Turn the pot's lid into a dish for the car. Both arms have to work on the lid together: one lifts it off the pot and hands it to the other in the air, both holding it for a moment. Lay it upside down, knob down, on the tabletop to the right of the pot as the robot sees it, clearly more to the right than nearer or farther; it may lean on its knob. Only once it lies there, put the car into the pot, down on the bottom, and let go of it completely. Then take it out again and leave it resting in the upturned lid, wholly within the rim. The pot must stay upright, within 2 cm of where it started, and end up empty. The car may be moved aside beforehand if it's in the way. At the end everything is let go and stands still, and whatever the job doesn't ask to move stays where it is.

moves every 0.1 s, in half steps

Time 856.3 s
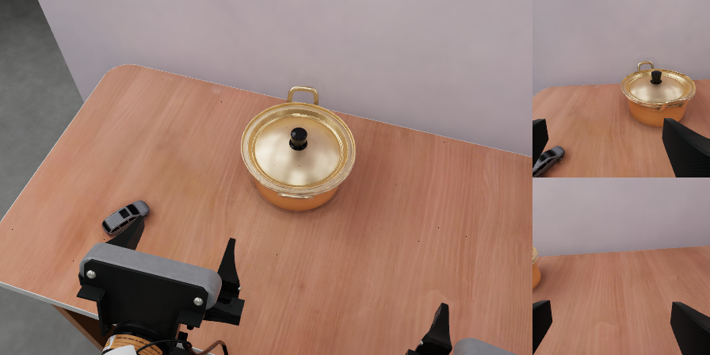C557 R562627284533535588593503464100 L481624310518523596597510479100

L503490503491502499460
L508478506485502499460
L520454523465506497465
L530432539450508495484
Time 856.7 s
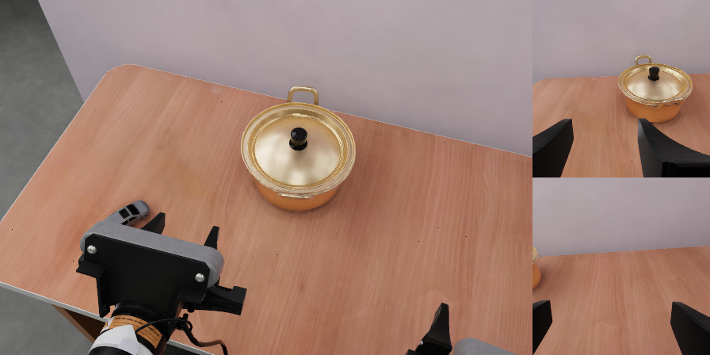C557 R562627284533535588593503464100 L483620312520535591597506477054

L548432564438506497494
L561442583432504499500
L572472603432498504500
L578492615434494509500
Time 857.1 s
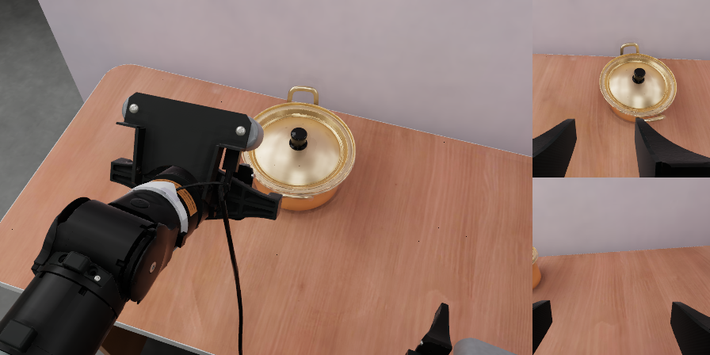C557 R562627284533535588593503464100 L493611327522567571596497473051

L588524614437494512500
L591544609440492516500
L582562589449492517500
L572562573459492518500
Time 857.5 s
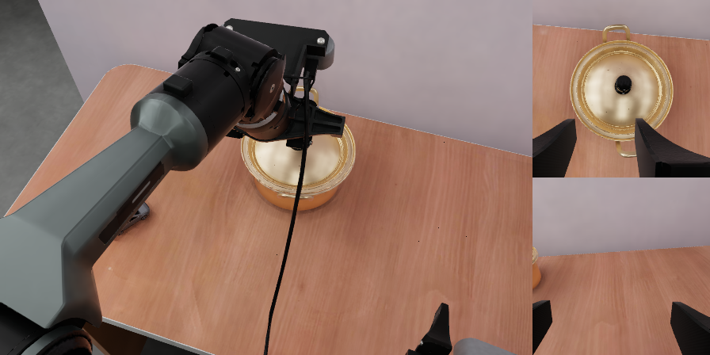C557 R562627284533535588593503464100 L508620345512589544597497478051

L552550548473494513500
L535536530482494510500
L518516515491496505500
L508504506
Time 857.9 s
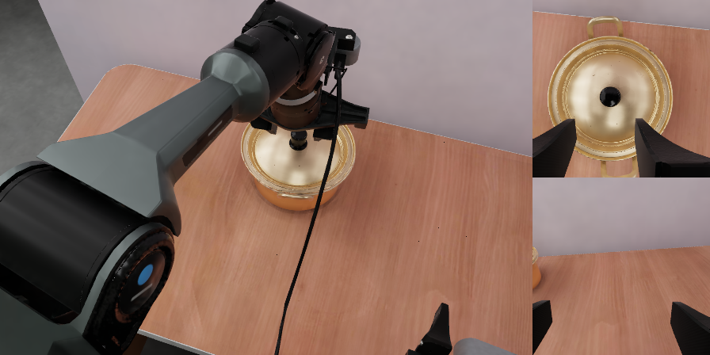C557 R562627284533535588593503464100 L514626349507594534598500480051

L503498503
L503496501
L503498501
hold
hold
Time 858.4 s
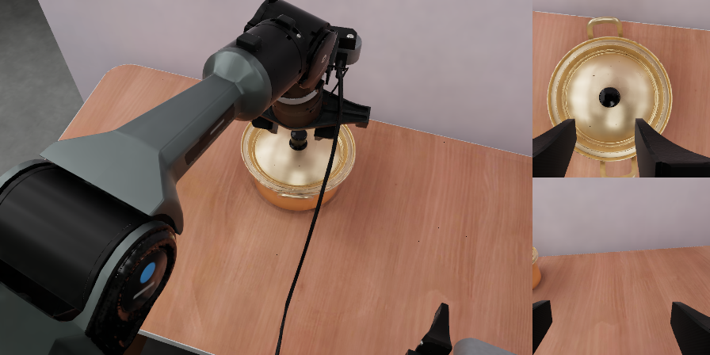C557 R562627284533535588593503464100 L514626350506594534598500481051

hold
hold
L503516509
L506532517
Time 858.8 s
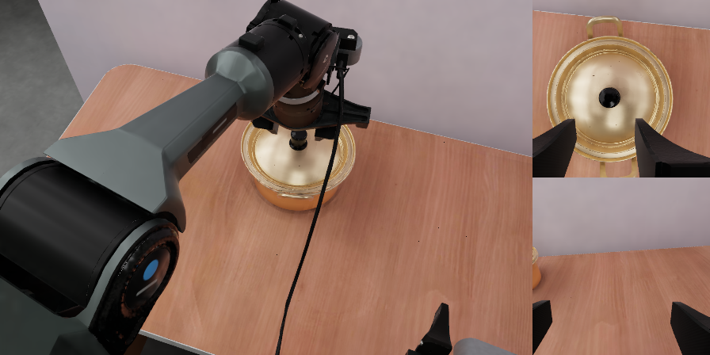C557 R562627284533535588593503464100 L514627350506594534598501481051

L510558530
L512576542503500501500
L506572538
L502558531
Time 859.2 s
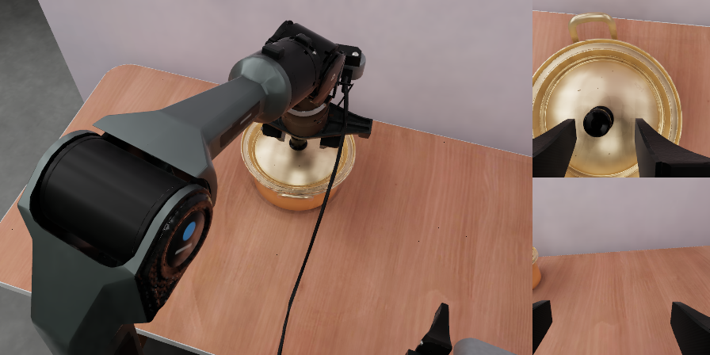C557 R562627284533535588593503464100 L517638355505594533598502479051

L497530518
L495514510
L493506504
L492506503
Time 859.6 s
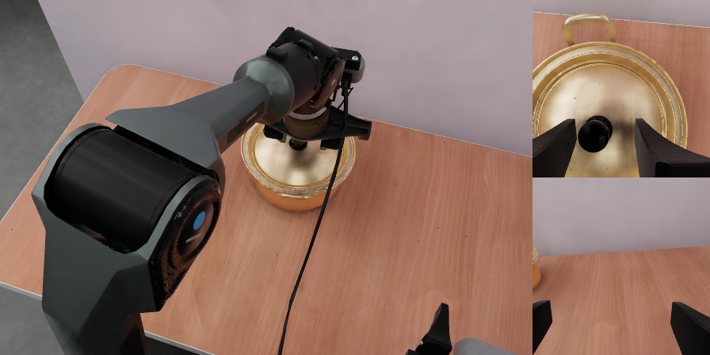C557 R562627284533535588593503464100 L518640356505594534598502479051

L492506503
L492506503
L494504502
hold
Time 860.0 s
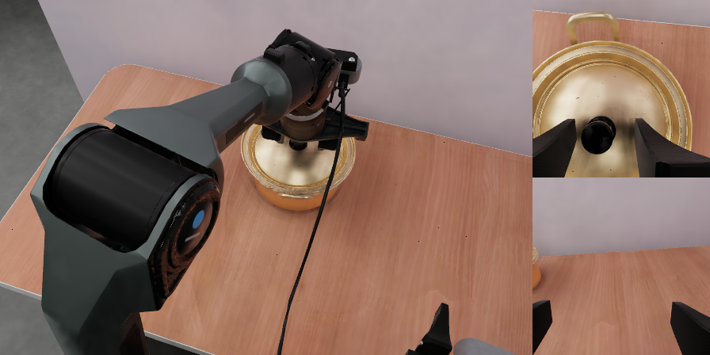C557 R562627284533535588593503464100 L517641357505594534598502480051

hold
hold
hold
R500500500500500500460 L500498500500500500460
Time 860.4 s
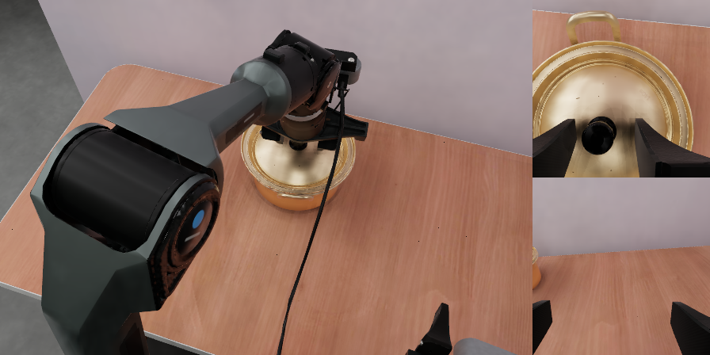C557 R562627284533535588593503464093 L517641357505594534598502480043

R500500500500500500460 L500498500500500500460
R500500500500500500465 L500498500500500500465
R500500500500500500484 L500498500500500500479
R500500500500500500495 L500500500500500500478
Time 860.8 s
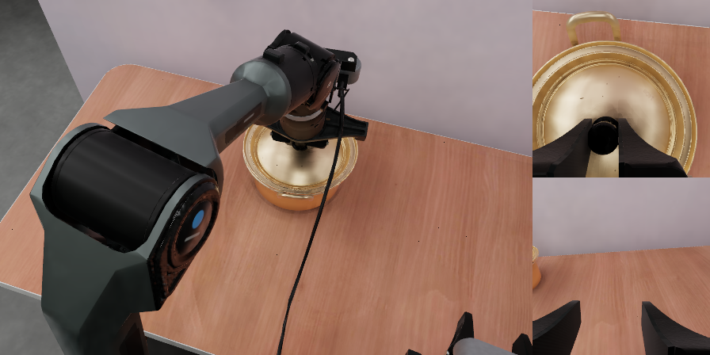C557 R562627284533535588593503464051 L517641357505594534598502480022

L500500500500500500479
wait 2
R497492505501498504500 L500482500
R495484510504498507500 L500466500
R488462527507496515500 L513424496498504488490
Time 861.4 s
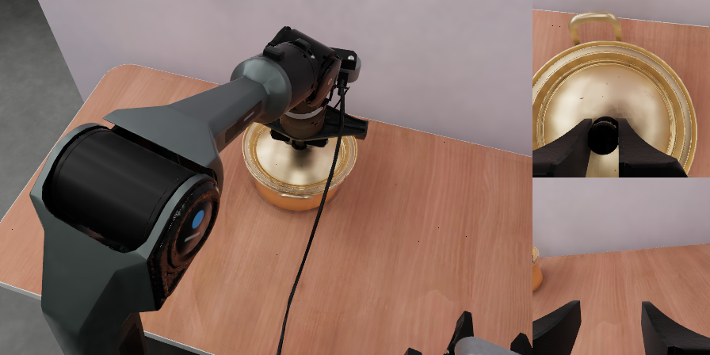C557 R562627284532535588593505464051 L516640357504594534598502481022

R483440544511492522500 L527388493498506475490
R475418565516490530500 L554386484498512450490
R471410579518488536500 L573402474497518434490
R466414589519488538500 L585422470496520423490
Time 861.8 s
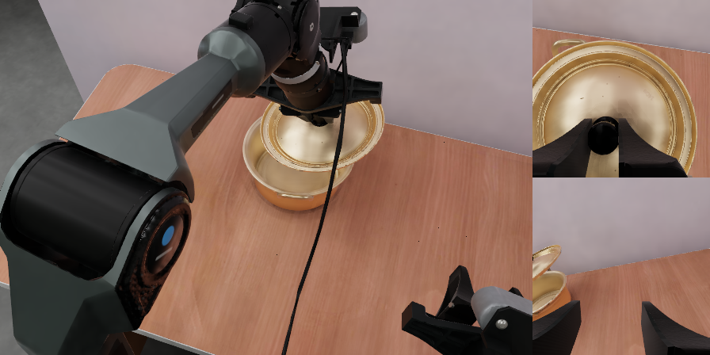C557 R558615294521534592593523470051 L524624355530590530594476476022

R464420594517488539500 L591430470496520419490
R460432595514490537500 L590432472498520418490
R460440595512490536500 L588430473498518418490
R462454584510492530500 L579432476500516424490
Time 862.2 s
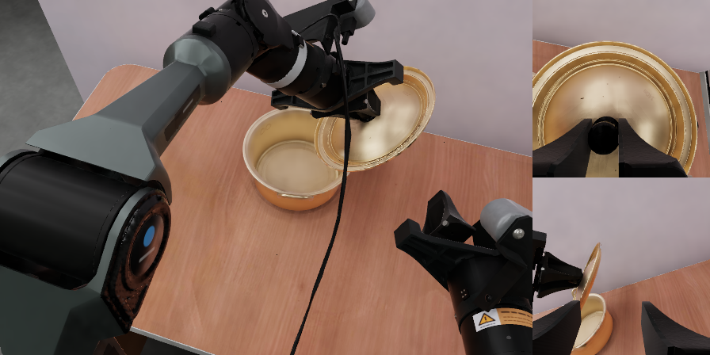C557 R551605309508532595587545478051 L537616350569569522572437471022

R466464570509494527500 L571434479501514432490
R476474550506496519500 L553448482500512449490
R483480537504498513500 L540462487501510464490
R490486522504498507500 L522478491499508479490
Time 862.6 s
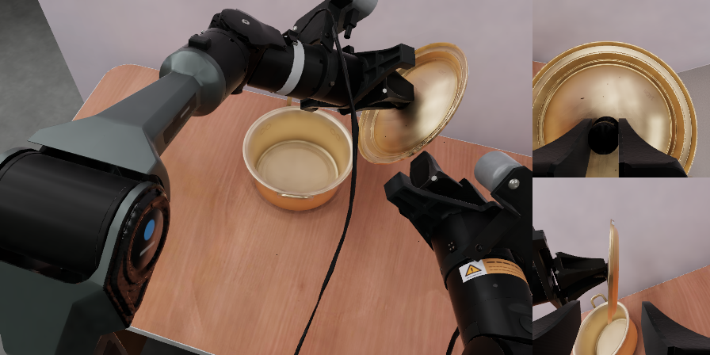C557 R547602316503530595582554481051 L545608349585549520553421468022

R496490514 L512488492500504487490
R499492509 L506492494499504492490
R498494507 L506492494500504494490
R498492507 L506490494
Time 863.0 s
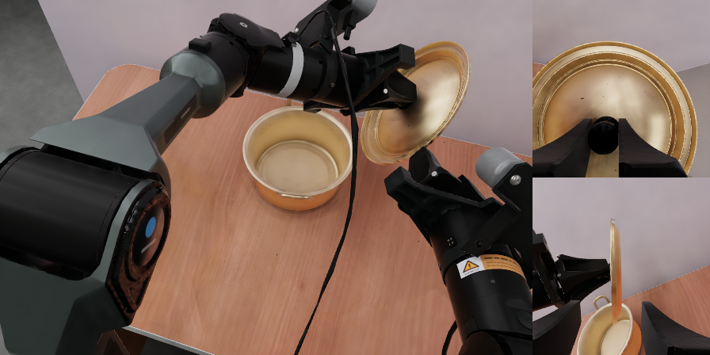C557 R547602317502530595581556481051 L546608348586547519551420467022

R498494507 L506492494
R499494504 L505494496
R499496503 L503496497
R501498502
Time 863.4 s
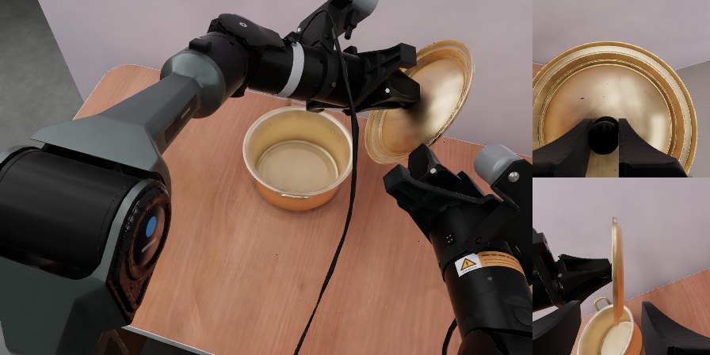C557 R547601318502529596581555482051 L546607348587545518549419467022

hold
hold
R499504511
R501508523
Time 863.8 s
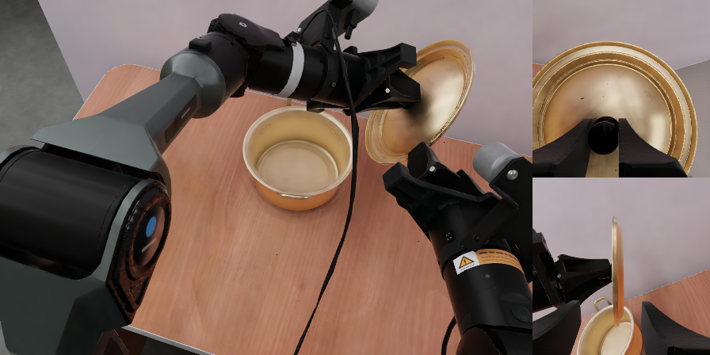C557 R547601318502529596581555482051 L546607348587545518549419467022

R499516549
R499524568
R497526575
R497526575
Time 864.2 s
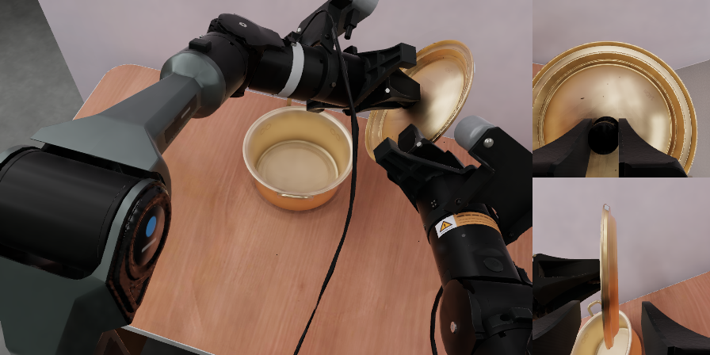C557 R547607330502531595581554480051 L546607348587545518549419467022

R497516556
R499508540
R498504520
R498502507
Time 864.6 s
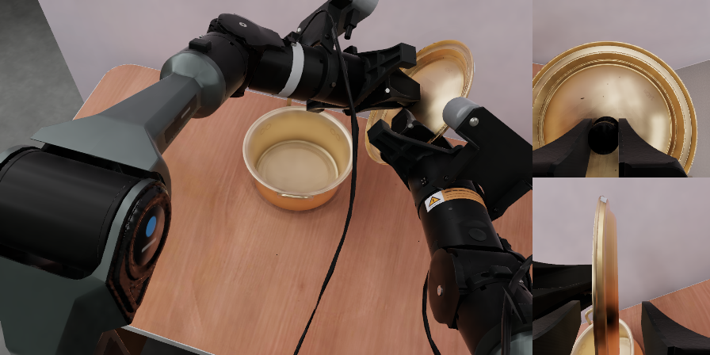C557 R547609336502531595582555481051 L546607348587545518549419467022

R500500500
hold
R500500500500500500460
R500500500500500500460
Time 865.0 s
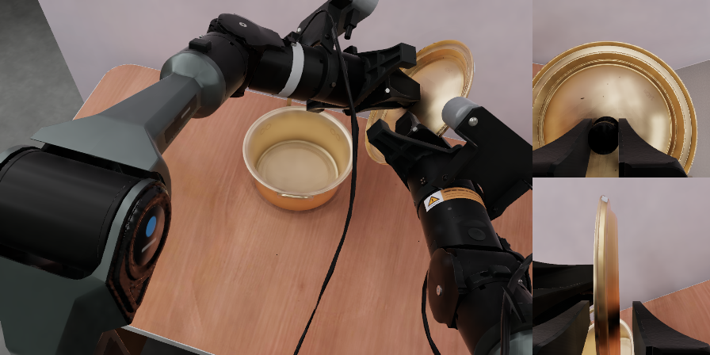C557 R547609336502530595582555481026 L546607348587545518549419467022

R502500499500500500465
R500500500500500500484
R504500499498502501491
R506500498498502501491
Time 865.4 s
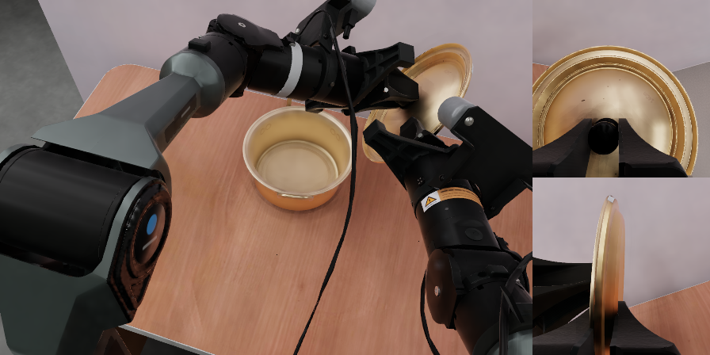C557 R546609337501530595582554482010 L546608348587545518549419468023

R504500499500502500491
R504500499
R504500499
R504500499
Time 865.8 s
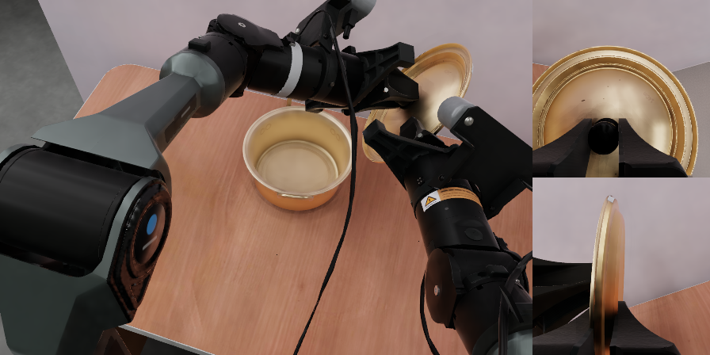C557 R546609337501530595582554482010 L546608348587545518549419468023

R504500499
R504500499
R504500499
R504502499
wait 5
L500500500500500500524
L500498500500500500524
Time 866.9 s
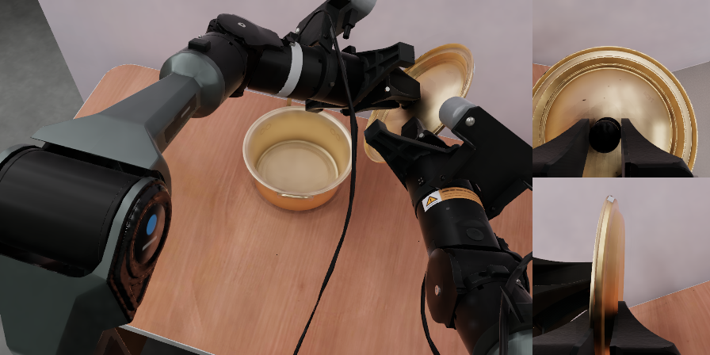C557 R547609336502530595582554481010 L546607348587545518549419467035

L500500500500500500519
R488498502
R486498502
R488498502
R490498501
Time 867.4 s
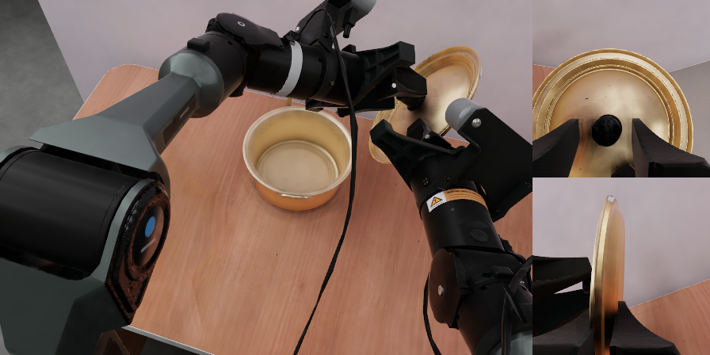C557 R548610336503530595581555480010 L546607348587545518548419467045

R496500501499496490491 L487496498
R500504500496494482491 L471490495
R510510499493490460491 L434500492504502511500
R516516499489486442491 L399514493508502523500
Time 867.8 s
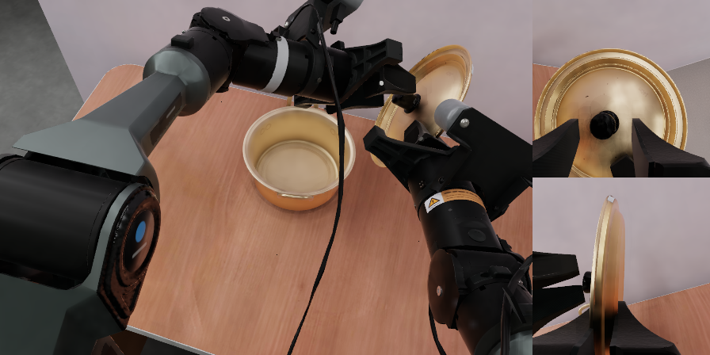C557 R547610336503532595588544483010 L540606348586547518550421465045

R523522499486482427491 L381554497513506540500
R528524497484482421491 L377586498516512554500
R531526498484480419491 L373600498516516560500
R533526498483478417491 L370602495514518561500
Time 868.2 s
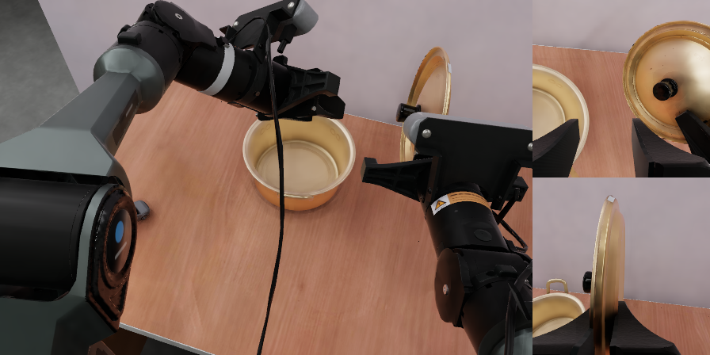C557 R550613335505537593599507492010 L522615348574565519565438455045

R532528496482478420491 L365594488511520559500
R530528496480476420491 L362590484509520558500
R532528494480476420491 L358582479504522556500
R532530494478476421491 L355576474499522555500
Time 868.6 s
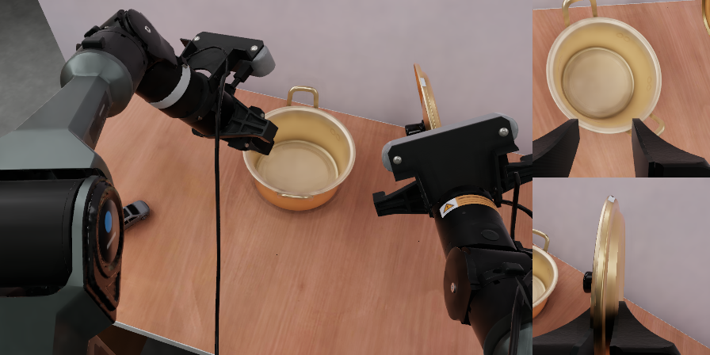C557 R555618334510543590590458510010 L497630346549586516575468442045

R534532493478474421491 L353568469497524554500
R533536491477474423491 L351564463492524553500
R535540491478474427491 L350558455488524552500
R534546489476470426491 L351552450485526551500
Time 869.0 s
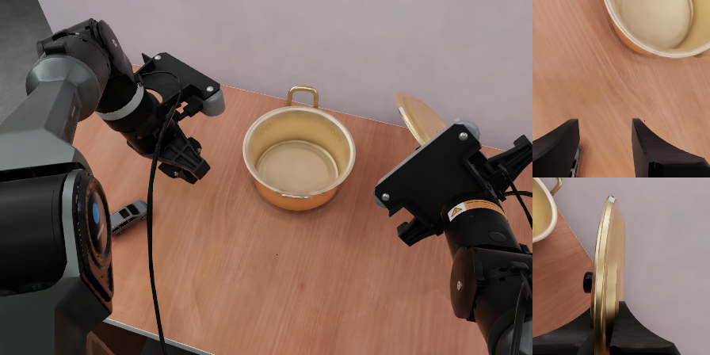C557 R560622333515548587560426530010 L473638341523597510572490431045

R534556487476470426491 L368542451483522545500
R534560487476468426491 L386534453483520537500
R534574489481472437491 L416526462485514526500
R532586489486478450491 L439520469487510519500
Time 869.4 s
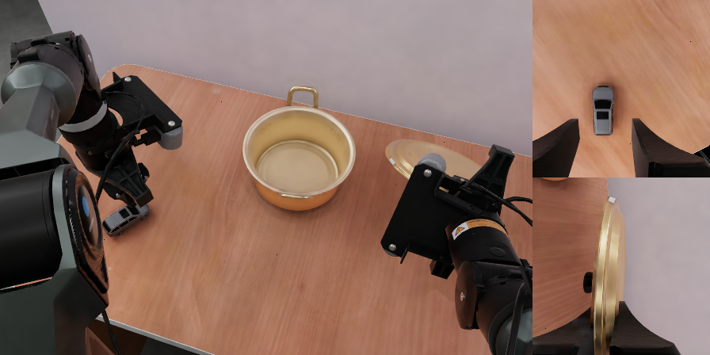C557 R564634331518553583522416549010 L455642335503600502565500424045

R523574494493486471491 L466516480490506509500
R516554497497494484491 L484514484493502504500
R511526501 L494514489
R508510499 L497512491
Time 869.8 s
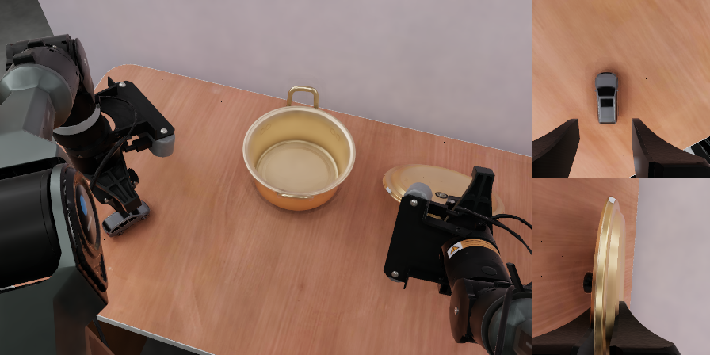C557 R566642330519554582510416553010 L453642334500600501563501423045

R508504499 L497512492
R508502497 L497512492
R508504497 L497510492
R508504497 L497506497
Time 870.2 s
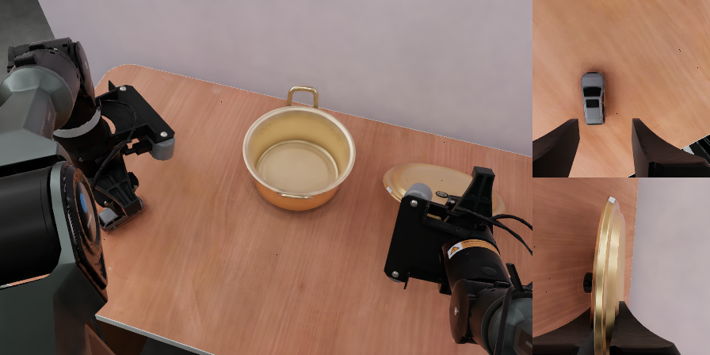C557 R566642330519554582510416553010 L452643333500600499563499423045

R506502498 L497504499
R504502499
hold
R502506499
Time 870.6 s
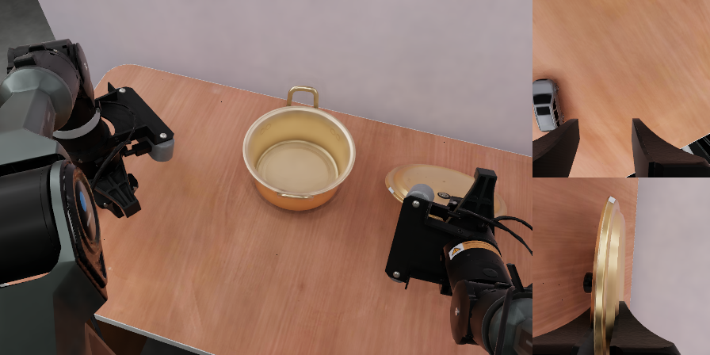C557 R567643330520553582510416553010 L452644332500600499563499423045

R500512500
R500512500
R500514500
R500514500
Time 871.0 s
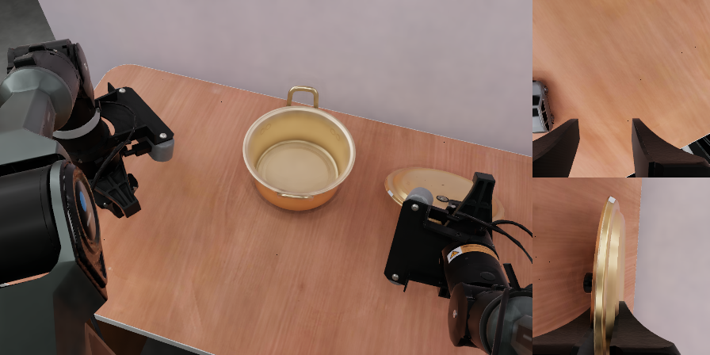C557 R567645330520554582511416553010 L452644332500600498563499423045

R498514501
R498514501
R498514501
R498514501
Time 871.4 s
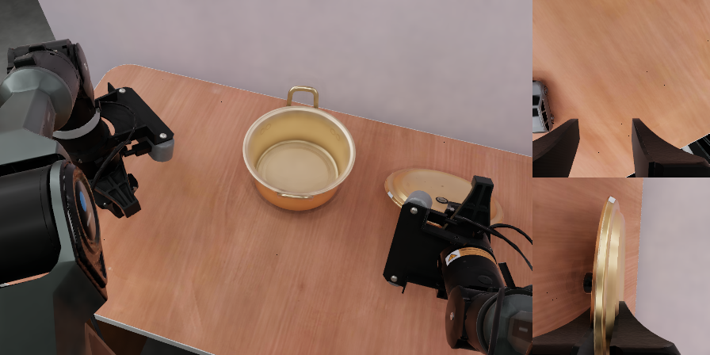C557 R567647330520552583511415551010 L452644332500600498563499423045

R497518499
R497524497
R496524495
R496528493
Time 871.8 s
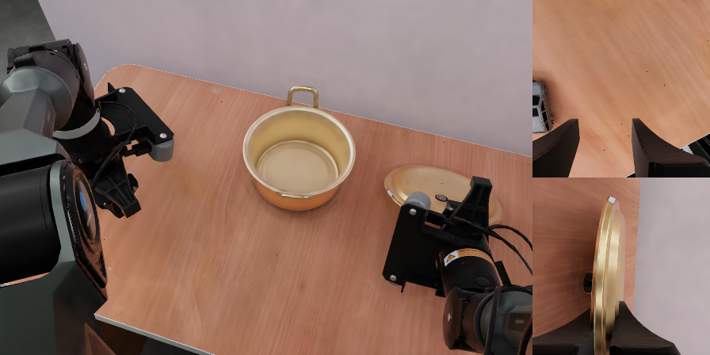C557 R567647331520550584511413549010 L452644332500600498563499423045

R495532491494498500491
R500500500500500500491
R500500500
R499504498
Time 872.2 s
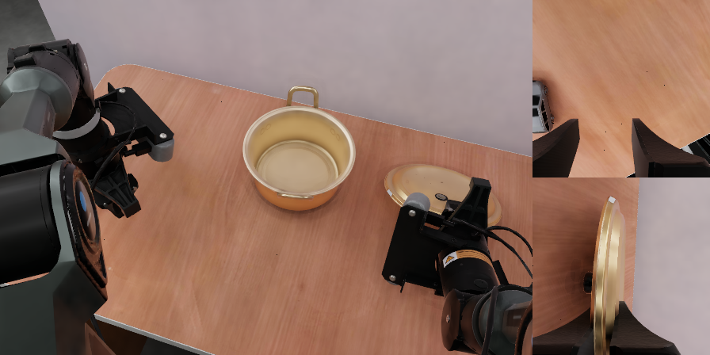C557 R567648332520549585511413548010 L452644332500600498563499423045

R499504498
R499504498498500501540 L490502509500500500509
R499504498498500501540 L481502519503498501509
R499504498498500501540 L453506549505496503500
R499502498498500501535 L430506574509494503500
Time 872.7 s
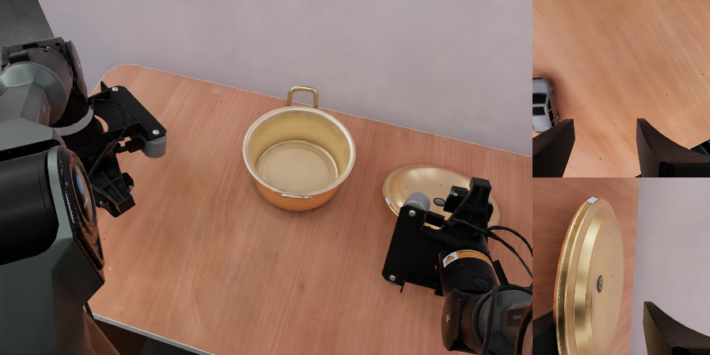C557 R567648332520549585511413548054 L450645334501600497565498424053

R499502498498500501521 L419520586509494503500
R499504498498500501508 L418534584507494502500
L445552558503498501500
L470566535500500500500
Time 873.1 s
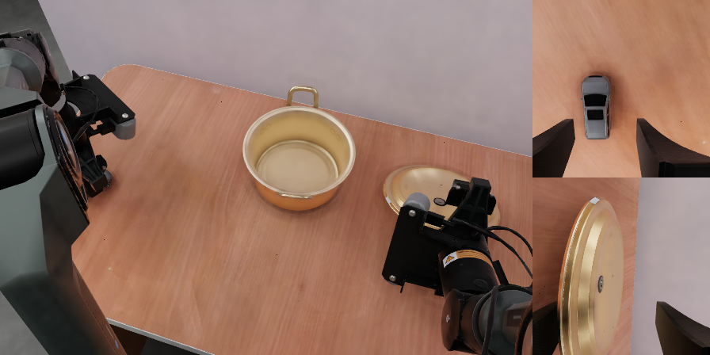C557 R567648332520549585511413548075 L437654346500600499568499427053

L489554516497502499500
L496538512
L497518509
L497504509
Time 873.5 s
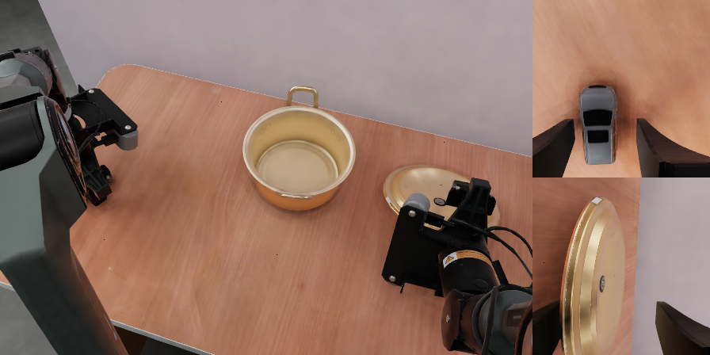C557 R567648332520549585511413548075 L436660347501600497568497427053

L498498507
L500496506
L500496506
L500496506
L499496504
L499498504
L499498503
L499498503
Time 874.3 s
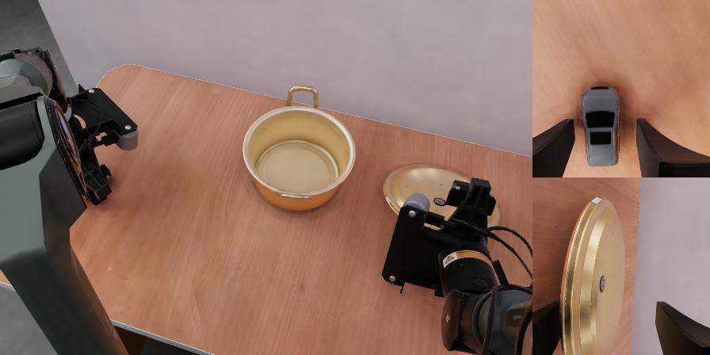C557 R567648332520549585511413548075 L436661348501600497568497426053

hold
hold
L499498503500500500460
L501498502500500500460
L500498500500498500461
